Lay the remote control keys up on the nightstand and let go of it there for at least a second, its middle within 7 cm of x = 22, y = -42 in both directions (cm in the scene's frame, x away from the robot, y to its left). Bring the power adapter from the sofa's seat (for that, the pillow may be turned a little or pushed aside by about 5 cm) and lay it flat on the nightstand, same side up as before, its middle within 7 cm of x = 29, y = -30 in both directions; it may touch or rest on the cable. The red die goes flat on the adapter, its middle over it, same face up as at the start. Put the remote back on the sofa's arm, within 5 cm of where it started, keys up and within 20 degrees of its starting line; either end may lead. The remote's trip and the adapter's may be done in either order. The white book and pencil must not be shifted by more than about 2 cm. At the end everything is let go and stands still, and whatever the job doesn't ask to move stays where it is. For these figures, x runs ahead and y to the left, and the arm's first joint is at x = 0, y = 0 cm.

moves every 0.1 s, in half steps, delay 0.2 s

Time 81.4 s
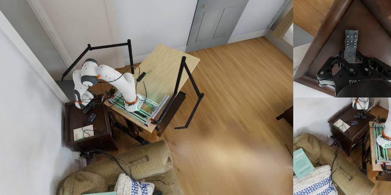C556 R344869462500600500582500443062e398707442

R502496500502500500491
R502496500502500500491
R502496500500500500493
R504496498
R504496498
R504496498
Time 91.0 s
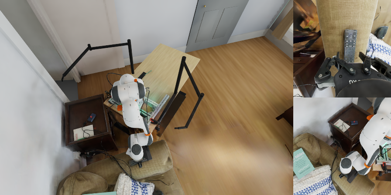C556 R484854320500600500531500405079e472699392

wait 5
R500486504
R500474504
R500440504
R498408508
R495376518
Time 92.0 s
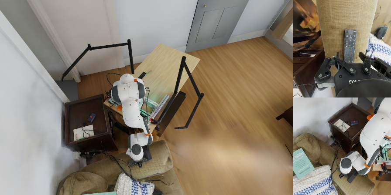C556 R484852319500600500531500405078e472697394

R490358527
R488368535
R486384537
R486418535
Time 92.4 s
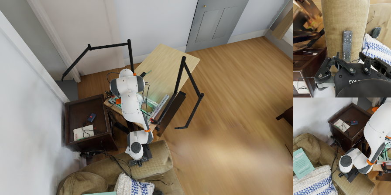C556 R484835320500600500531500405078e470690403

R488444527
R491472520
R491488514
R491496510
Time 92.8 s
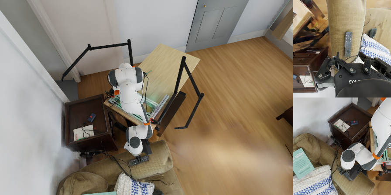C556 R483824323500600500531500405078e468684412

R494498506
R494496504
R494496504
R496496504
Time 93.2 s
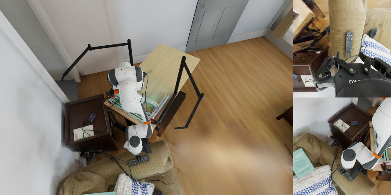C556 R483824324500600500531500405078e468683413

R498496504
hold
hold
hold
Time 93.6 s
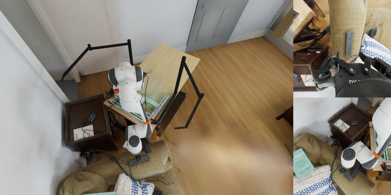C556 R482823324500600500531500405078e468683414

hold
hold
hold
hold
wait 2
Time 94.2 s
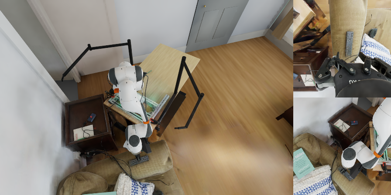C556 R482823324500600500532500405078e468683414

hold
hold
hold
hold
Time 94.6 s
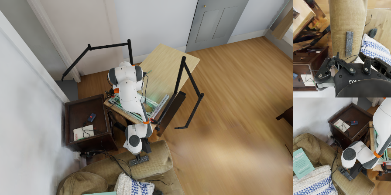C556 R482823324500600500532500405078e468683414

hold
hold
hold
hold
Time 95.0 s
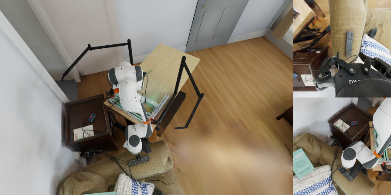C556 R482823324500600500532500405078e468683414

done
